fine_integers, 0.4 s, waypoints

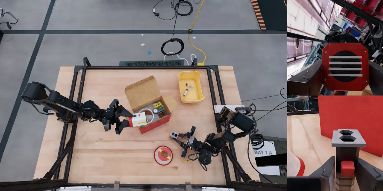R -113 -166 40, 43 89 -16, 90 -43 0, 23. L -80 66 265, -24 -95 22, -51 -7 -86, 48. Camera -299 -2 1032, 41 2 -91, 0 -100 -2
-11310,-16612,4042,-16760,-10558,-14233,2292,-8000,6620,26518,2046,-16587,19439,4791

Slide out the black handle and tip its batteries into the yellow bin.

-11275,-16632,4347,-16769,-10488,-14221,4548,-7970,6610,26462,2088,-16621,19350,486
